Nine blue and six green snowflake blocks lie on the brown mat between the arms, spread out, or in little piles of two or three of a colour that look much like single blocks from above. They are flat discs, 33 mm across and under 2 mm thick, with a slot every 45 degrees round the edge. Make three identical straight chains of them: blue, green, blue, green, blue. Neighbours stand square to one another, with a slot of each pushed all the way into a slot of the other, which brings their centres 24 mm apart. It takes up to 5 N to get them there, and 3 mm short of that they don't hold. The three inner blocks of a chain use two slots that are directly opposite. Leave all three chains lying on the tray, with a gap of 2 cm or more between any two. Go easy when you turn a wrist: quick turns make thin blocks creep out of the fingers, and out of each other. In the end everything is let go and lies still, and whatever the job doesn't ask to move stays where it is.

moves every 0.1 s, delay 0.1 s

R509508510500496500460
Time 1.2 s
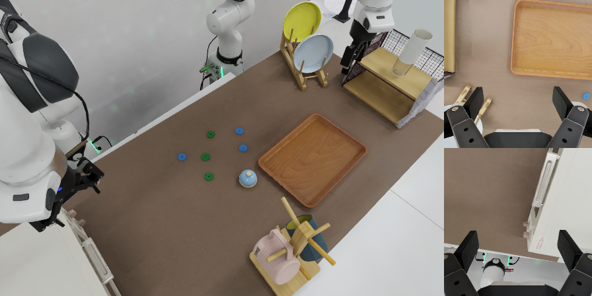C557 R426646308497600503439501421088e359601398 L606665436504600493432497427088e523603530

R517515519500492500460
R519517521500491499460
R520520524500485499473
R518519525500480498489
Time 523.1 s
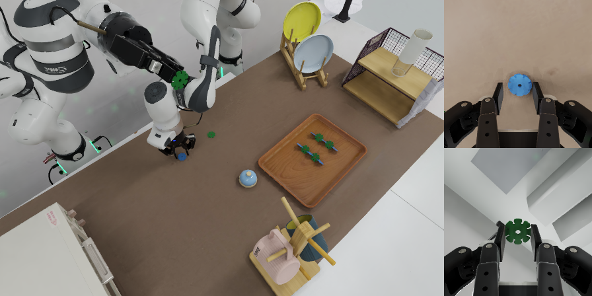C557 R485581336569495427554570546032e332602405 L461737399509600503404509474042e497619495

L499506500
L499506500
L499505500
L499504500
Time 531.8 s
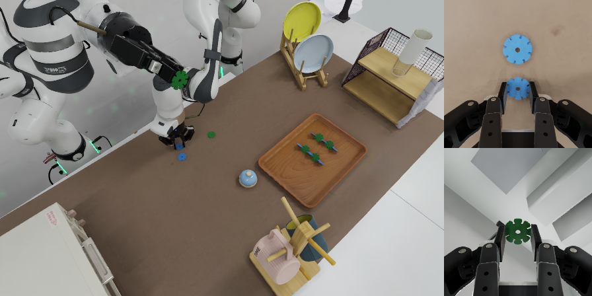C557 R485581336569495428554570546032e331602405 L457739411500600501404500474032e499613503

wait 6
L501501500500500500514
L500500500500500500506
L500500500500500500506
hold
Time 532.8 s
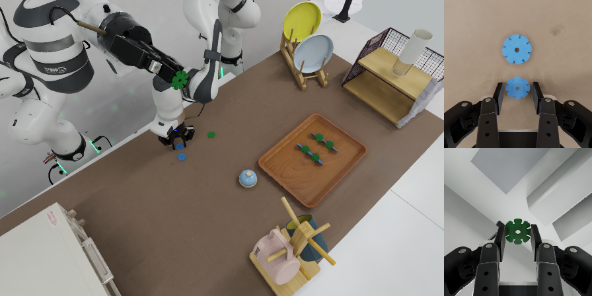C557 R485581336569495428554570546032e331602405 L457739410500600501404500474040e499613503

L501499500500500500494
L501500501500500500495
L500500501500500500495
L500500501
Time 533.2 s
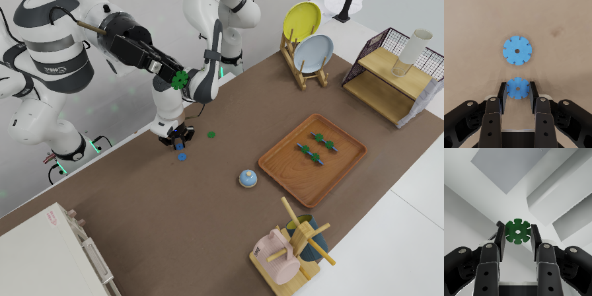C557 R485581336569495428554570546032e331602405 L457739410500600501404500473033e499613503

hold
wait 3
L500494501500500500468
L500488501500500500468
L500472501500500500469
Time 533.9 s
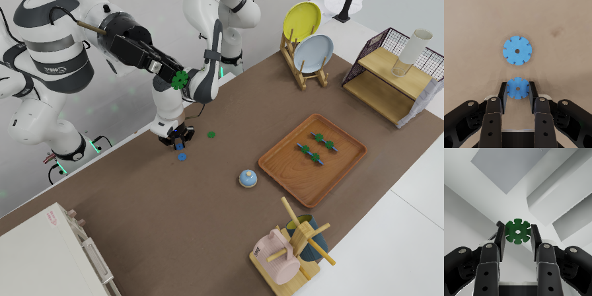C557 R485581336569495428554570546032e331602405 L457739410500600501404500474032e499613503

L500456501500500500469
L501440499497502505469
L502430499494504510490
L504427501492505514490
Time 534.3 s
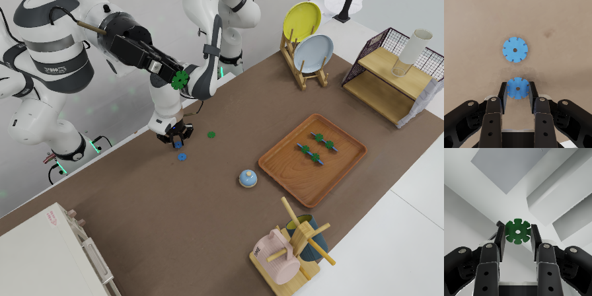C557 R485581336569495428554570546032e331602405 L456732409499600501403499474032e500612506

L507428504491506516490
L509432505490506516490
L509434504489506516490
L509436500488506516490
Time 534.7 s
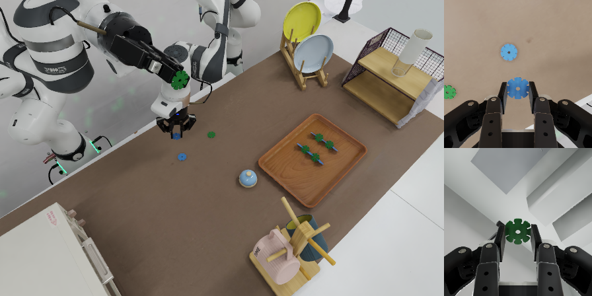C557 R485581336569495428554570546032e331602405 L458714406485599494403484480032e503606515

L509437497487506516490
L510438494487506515490
L511439492486506515490
L512439490485506515490
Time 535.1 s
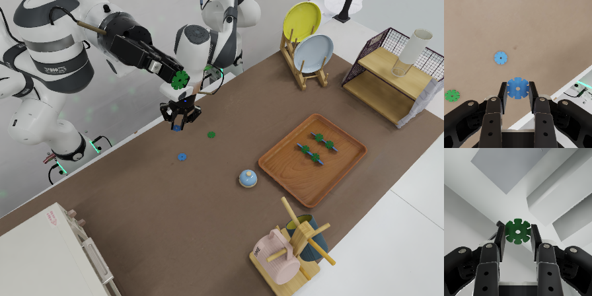C557 R485581336569495428554570546032e331602405 L461699403471595485406469488032e505603524

L513439488485506515490
L513438486484506515490
L513437484484506515490
L513436483484506515490
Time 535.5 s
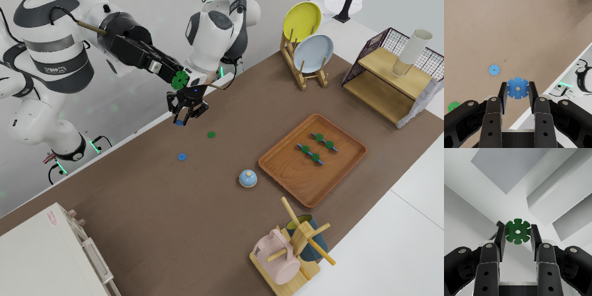C557 R485581336569495428554570546032e331602405 L466685398459588475410457497032e507602529

L512436483484506514490
L512435484483506514490
L512434484483506514490
L512433485482506514490
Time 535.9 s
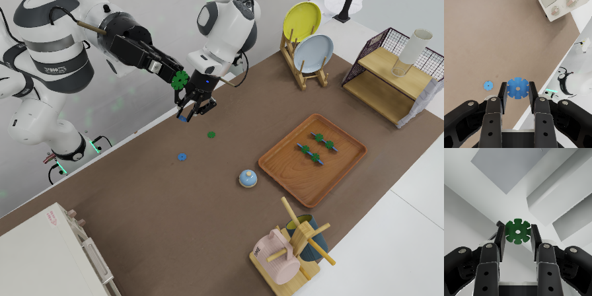C557 R485581336569495428554570546032e331602405 L470672392448578466416447508032e508602531

L513433485482506514490
L514433486481506514490
L514433486481505513490
L515432486480505513490
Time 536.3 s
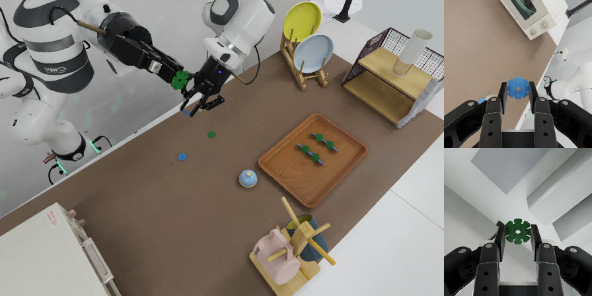C557 R485581336569495428554570546032e331602405 L475658386438566458422440520032e510602531

L514432487480505512490
L515432487479504512490
L516433487479504512490
L517434487479503512490
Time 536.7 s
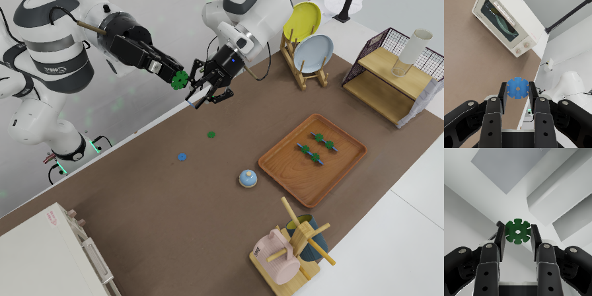C557 R485581336569495428554570546032e331602405 L481643381431553450429437532032e511602531

L517434487479503511490
L518435486478503511490
L518435485478502511490
L519435485477502510490
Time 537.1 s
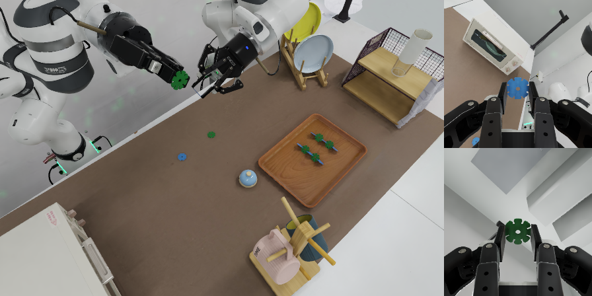C557 R485581336569495428554570546032e331602405 L486630377426537444436437543032e512602531

L520435485477501510490
L520435486477501510490
L521435487477500510490
L522435488477500509490
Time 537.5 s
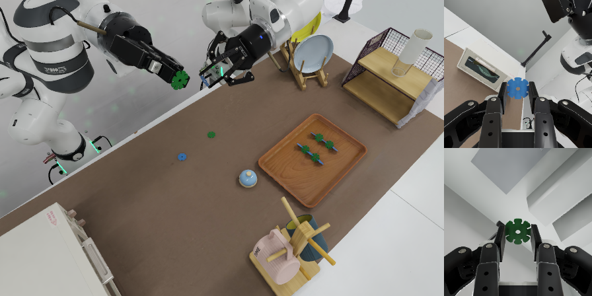C557 R485581336569495428554570546032e331602405 L492617373423521439441440554032e514602528

L522434488476499509490
L521434488476499508490
L521434488476498508490
L519434487476498508490
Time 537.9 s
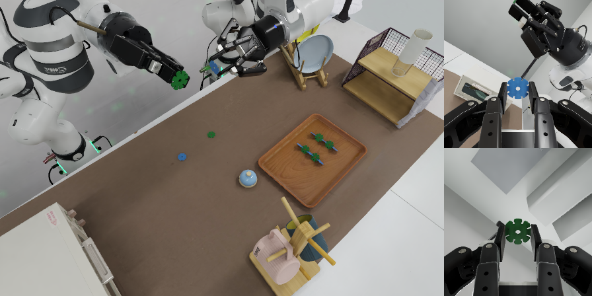C557 R485581336569495428554570546032e331602405 L498604369423504436444446564032e515603525

L518434485476497508490
L515435483476497508490
L513436480476496508490
L507438477476496508490
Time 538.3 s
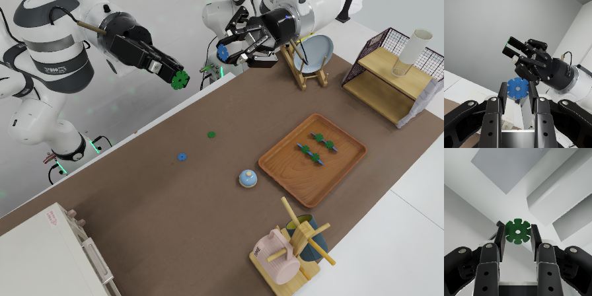C557 R485581336569495428554570546032e331602405 L502591364425488435446455571032e516605520

L503440474476495507490
L494446470476495507490
L487450467476494507490
L481459466481494506490
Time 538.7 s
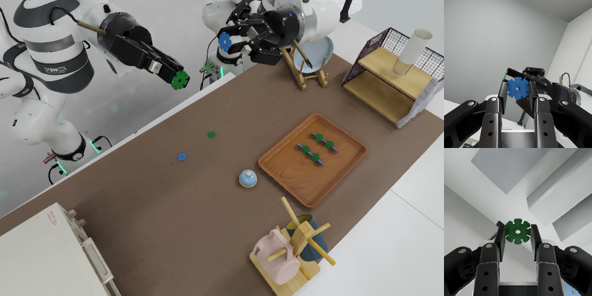C557 R485581336569495428554570546032e331602405 L502580356428471436446465577032e517608512

L479465468486495505490
L480468473489496504490
L488470484491496503490
L491471488492497503490
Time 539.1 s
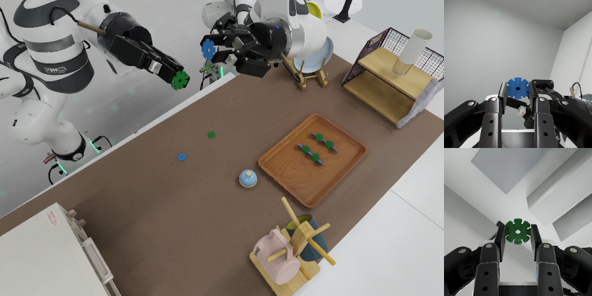C557 R485581336569495428554570546032e331602405 L495577347431464438445470578032e516613503

L492473491493497502490
L492473492493497502490
L491475493494497503490
L491476494494497503490
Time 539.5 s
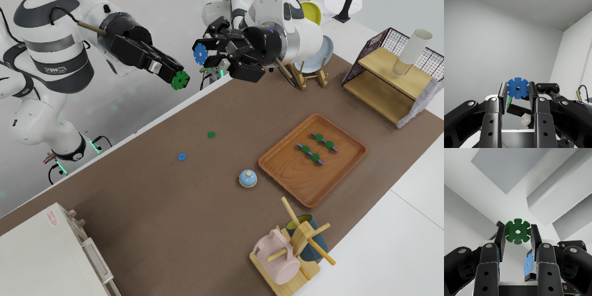C557 R485581336569495428554570546032e331602405 L493576343431463438445471578032e516615499

L494476497494497503490
L495476498494497502490
L495476498494497502490
L494476497494498502490
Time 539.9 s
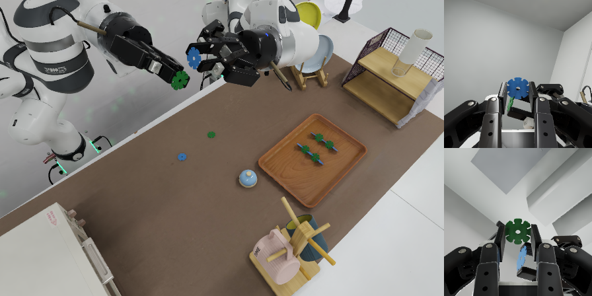C557 R485581336569495428554570546032e331602405 L490576341431462438445471578032e515617496

L494476498495498502490
L496477500495498502490
L498477501495498502490
L499477503495498503490
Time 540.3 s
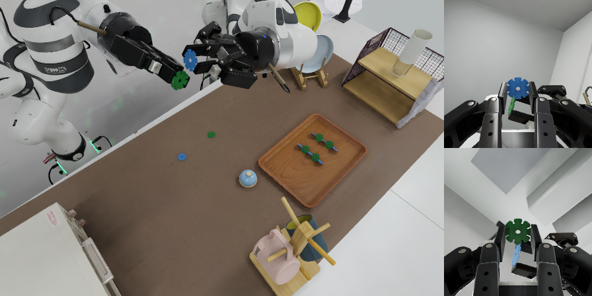C557 R485581336569495428554570546032e331602405 L489576339431462438445472579032e515618494

L499477504495498503490
L499478504496498503490
L499481504496498502490
L499487503497498501490
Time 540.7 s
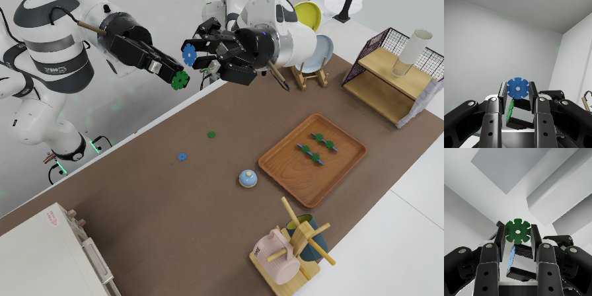C557 R485581336569495428554570546032e331602405 L489573339432460439445473579032e515619494

L500494502
L501499501
L502501501
L502501501
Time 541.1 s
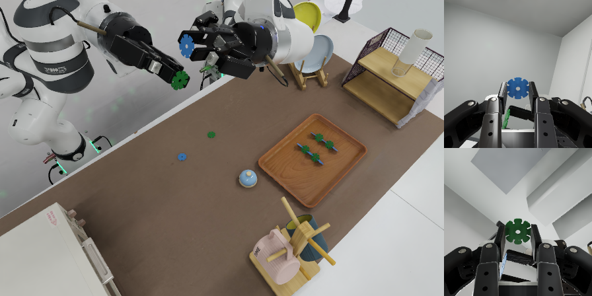C557 R485581336569495428554570546032e331602405 L488570340433458439444474579032e514619494

L501501501
hold
L499501502
L499501502
L499501502
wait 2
L499504501
L497506500502501500490
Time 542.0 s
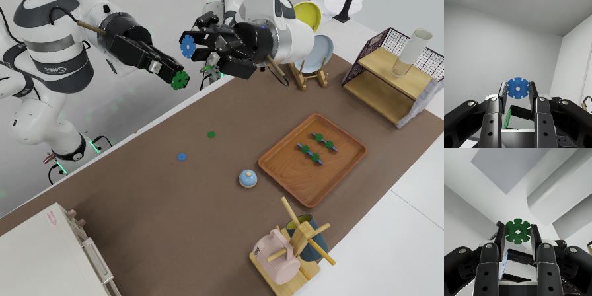C557 R485581336569495428554570546032e331602405 L489570339434458438444474579032e514619494

L496508499
L495508499503501500490
L496507499
L497506499
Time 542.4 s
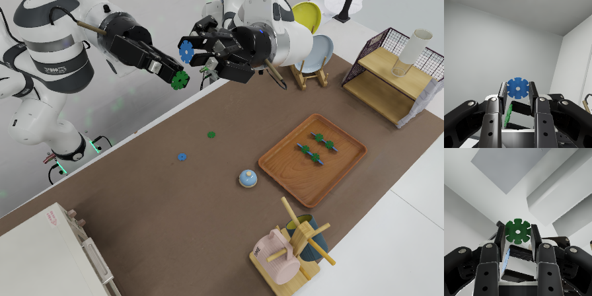C557 R485581336569495428554570546032e331602405 L488572339433458438444473578032e514619494

L497505499
L498505499503501500490
L498504499
L499503499
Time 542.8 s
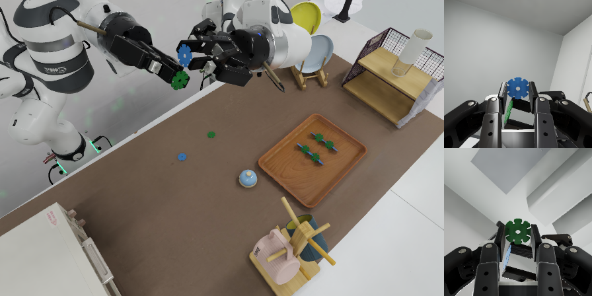C557 R485581336569495428554570546032e331602405 L487574339433459438444472578032e514619494

L499502500
hold
hold
hold
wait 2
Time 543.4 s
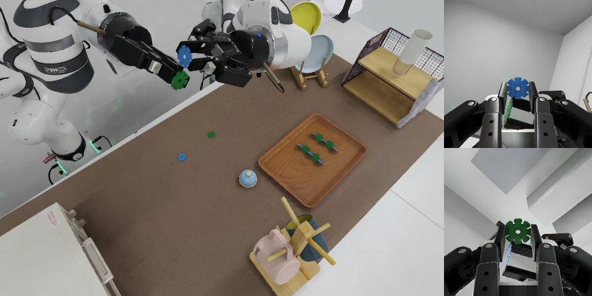C557 R485581336569495428554570546032e331602405 L487574338433459438445471578032e514619494

hold
hold
hold
hold
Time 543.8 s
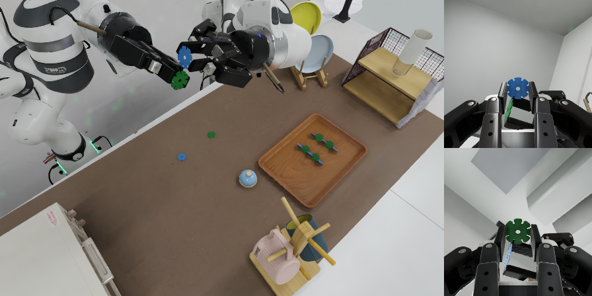C557 R485581336569495428554570546032e331602405 L487574338433460438445470578032e514619494

hold
hold
hold
hold
